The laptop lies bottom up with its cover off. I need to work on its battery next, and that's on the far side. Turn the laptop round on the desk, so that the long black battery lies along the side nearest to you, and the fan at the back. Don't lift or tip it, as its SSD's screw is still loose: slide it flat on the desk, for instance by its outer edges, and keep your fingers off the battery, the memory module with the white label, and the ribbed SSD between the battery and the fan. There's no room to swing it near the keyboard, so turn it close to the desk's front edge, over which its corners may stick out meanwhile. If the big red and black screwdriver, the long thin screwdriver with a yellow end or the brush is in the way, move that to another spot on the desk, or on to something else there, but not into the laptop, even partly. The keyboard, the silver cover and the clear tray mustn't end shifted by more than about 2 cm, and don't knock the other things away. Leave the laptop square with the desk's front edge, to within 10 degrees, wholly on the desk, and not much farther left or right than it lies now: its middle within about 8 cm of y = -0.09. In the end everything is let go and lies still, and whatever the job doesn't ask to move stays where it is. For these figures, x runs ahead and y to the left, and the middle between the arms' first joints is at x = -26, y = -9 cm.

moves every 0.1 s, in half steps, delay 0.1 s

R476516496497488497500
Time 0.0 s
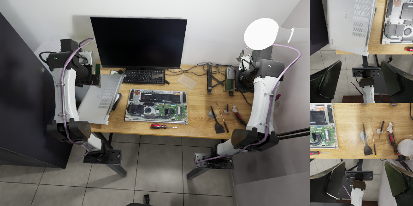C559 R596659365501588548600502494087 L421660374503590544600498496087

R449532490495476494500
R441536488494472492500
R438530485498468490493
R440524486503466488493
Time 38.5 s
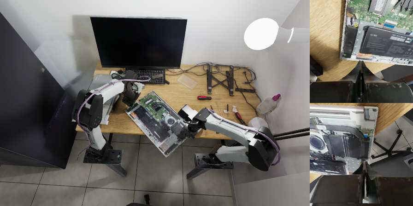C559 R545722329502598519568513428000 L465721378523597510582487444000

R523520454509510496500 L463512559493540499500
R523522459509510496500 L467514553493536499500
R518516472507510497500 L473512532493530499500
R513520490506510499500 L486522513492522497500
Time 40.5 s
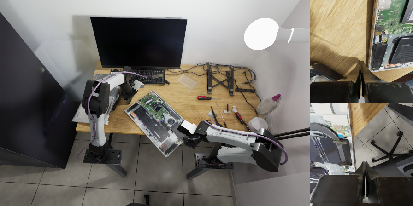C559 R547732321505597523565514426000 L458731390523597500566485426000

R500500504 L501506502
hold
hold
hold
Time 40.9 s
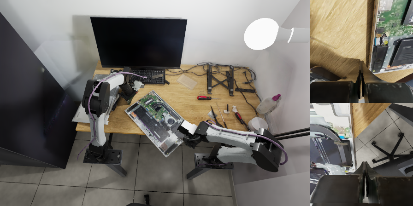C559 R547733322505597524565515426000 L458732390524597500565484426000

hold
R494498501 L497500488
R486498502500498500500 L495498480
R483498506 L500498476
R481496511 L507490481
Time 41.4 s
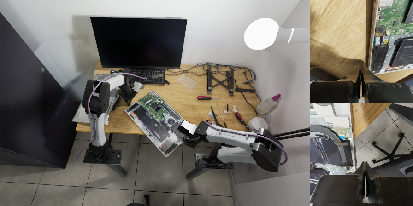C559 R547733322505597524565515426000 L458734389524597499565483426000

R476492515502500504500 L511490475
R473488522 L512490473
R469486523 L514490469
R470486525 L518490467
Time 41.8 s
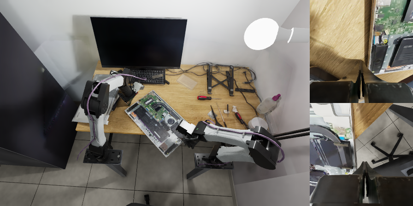C559 R546734322506597524565514426000 L458734388524597501565485426000

R473486528 L519490465498496501500
R475486531502496504500 L517490466498494501500
R480484538502492504500 L514490465498490501500
R481482544502488504500 L512490464496486502500
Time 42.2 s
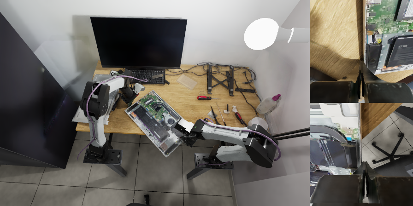C559 R545734324507597523566513426000 L459734386524597502565486426000

R487480552503484505500 L507492459494482501500
R488478561506480508500 L503492454492480502500
R489478571509476509500 L498492448489476501500
R486478579510470511500 L495492443489472501500
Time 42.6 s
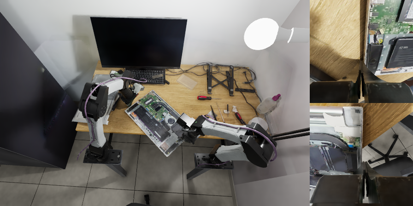C559 R549734328509598519569508428000 L459733386524597507570488429000

R482480585510466513500 L492492440487470500500
R477478592514464516500 L490492436485468500500
R472478597515464517500 L491492438483466501500
R468478603517464518500 L490492436483466501500
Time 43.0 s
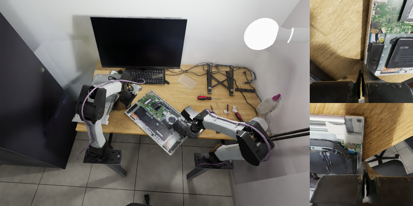C559 R554734333509598516577503436000 L458733383524596511577488437000

R467478610518464520500 L490492436485466500500
R467478619523464520500 L493492433485466500500
R466478626525466521500 L496492434485466500500
R461478626525464521500 L499492436484466499500
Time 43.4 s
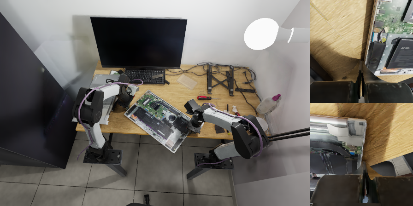C559 R557734340507599512585501447000 L456733380522596514585488449000

R461478629526464523500 L503492439486468498500
R456478628525464526500 L507492439485468496500
R452478630526464528500 L512492439487468495500
R450478629524464528500 L514492440487466495500
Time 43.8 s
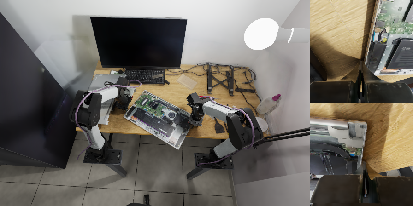C559 R560734349506599512591500458000 L454733376519597516591489460000

R447480628524464528500 L518492443489468494500
R447480624522464529500 L520492444489468494500
R444480621522464529500 L527490448490470493500
R443482619521464530500 L529490449492470493500
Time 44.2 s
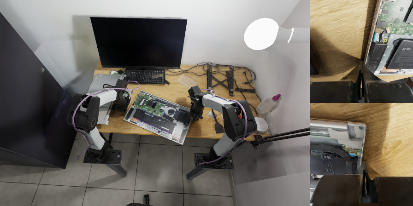C559 R561733360504599513595500470000 L453734371516597517596489474000

R441482616518464529500 L535490451493470490500
R440484612516464530500 L538490454493470490500
R437486606514464531500 L541490459495468489500
R435486598513464532500 L544490462496468486500
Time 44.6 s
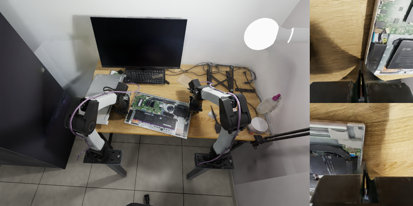C559 R562733372502599515598501482000 L453734367512598518599491487000

R433488575512470530500 L539490466496476486500
R431490565508470532500 L541490470496478486500
R432492558505472531500 L540488473496480486500
R432492562505472531500 L542488472498480486500
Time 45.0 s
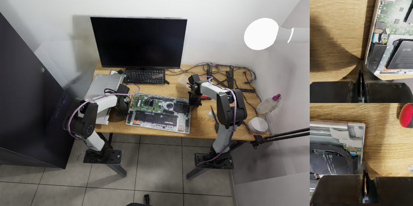C559 R562733380500599516600501493000 L454734364509598519600491498000

R433494551505478531500 L541488474498484486500
R431494541504480531500 L540488477498486486500
R433496536503480530500 L540488481498488486500
R432496538503480530500 L542488481498488486500
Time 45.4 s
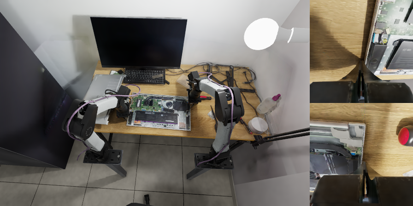C559 R562732385499599517600501499000 L455734362508598519600491504000

R432496538501482530500 L542488481500488485500
R432498538501482530500 L544488480500488485500
R431498536501482530500 L544488480500488485500
R433500527501484530500 L542488485500490485500
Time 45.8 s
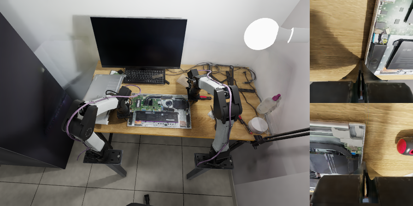C559 R561732389498598517600502503000 L456734361507598519599492508000

R433500518499486531500 L538488487500492485500
R435500512499488531500 L537488489500494485500
R435500512499488531500 L537488489500496485500
R435500512499490531500 L537488489500496485500
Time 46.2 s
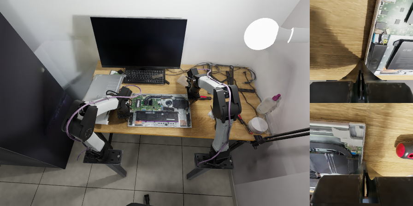C559 R561732390497598517600502505000 L456734361506598519599492510000

R435500512498490529500 L537488489500496485500
R436500510498490529500 L537488489500498485500
R435502508498490529500 L537488489501498484500
R437502507498492529500 L537488489501498484500
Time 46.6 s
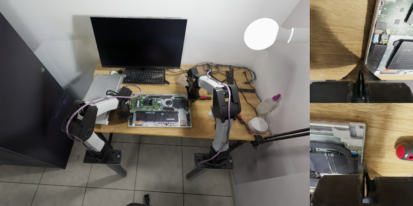C559 R561732391497598517600502506000 L456734360506598519599492511000

R437502507498492529500 L538488491501498484500
R468498506498492529500 L518484492501498484500
R496494506498492529500 L498480492501498484500
R511492506500492529500 L490478492500498485500
R509446505501492522500 L490432493501500488500
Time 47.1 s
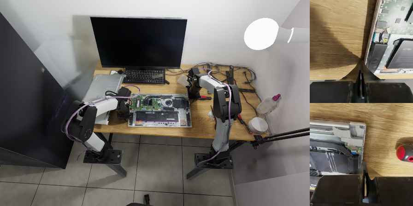C559 R561732391491598516599508507000 L456734360509598518599489512000

R510400502500492515500 L491384500506502495500
R500354500502492510540 L496342502507504497540
R498322496502494510540 L497322503506502499540
R500362480499496507533 L491374486499500503533
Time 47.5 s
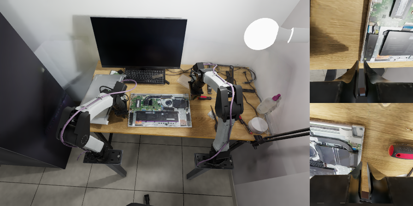C559 R562721395486597519599512509024 L456719362514597522598483511024

R503416468494496505505 L486432469493500503505
R505466458487496506500 L482474462489500505500
R504482465489496505500 L487480473495500504500
R502482477494498505500 L491478486
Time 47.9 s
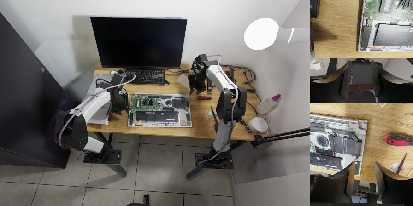C559 R562709395485597519599513510042 L456710361514597519598484512043

R501480484496498506500 L494478492
R501482488 L496478495
R499482494 L498480501
R497482499 L498486505
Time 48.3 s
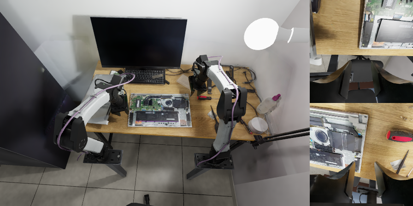C559 R562709392484597515598515510042 L455708359513597518598484512043

R499484503 L499494507
R500490504 L498498505
R500498504
hold
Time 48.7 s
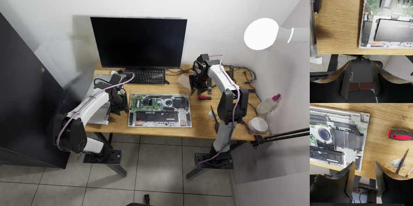C559 R562707392482597517598516511042 L455707359514597519598484512043

hold
hold
hold
hold
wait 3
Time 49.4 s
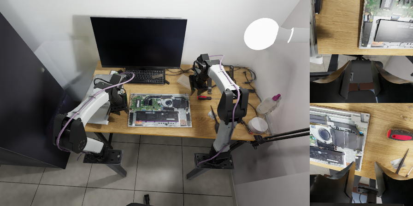C559 R562707392482597517598516511042 L455707359513597520598484512043

hold
hold
hold
hold
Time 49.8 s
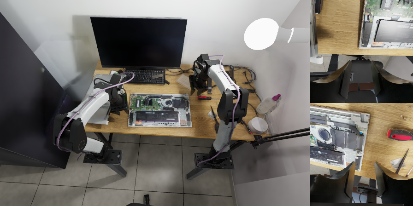C559 R562707392482597517598516511042 L455707360513597520598484512043

hold
hold
hold
hold
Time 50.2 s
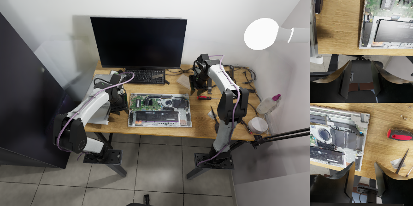C559 R562707392482597517598516511042 L455707360513597520598484512043

hold
hold
hold
hold
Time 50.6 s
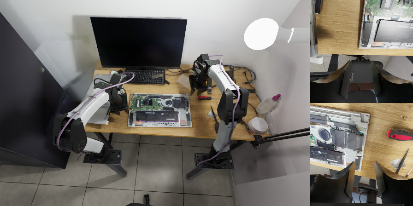C559 R562707392482597517598516511042 L455707360513597520598484512043

done
